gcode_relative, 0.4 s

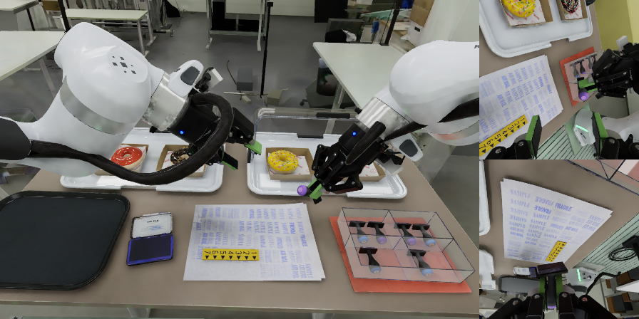R 349 -165 155, -16 54 -83, -94 -34 -4, 13. L 368 -18 229, 8 -76 -65, -18 -65 74, 68. Camera -65 3 573, 78 -1 -63, 1 -100 3

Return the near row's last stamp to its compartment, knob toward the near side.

T1 G91 G1 X-11.1 Y-45.6 Z-11.7 A-5.4 B-2.0 C10.9 S0.0
T2 G91 G1 X3.0 Y17.0 Z8.3 A-0.3 B0.3 C-0.2 S87.4
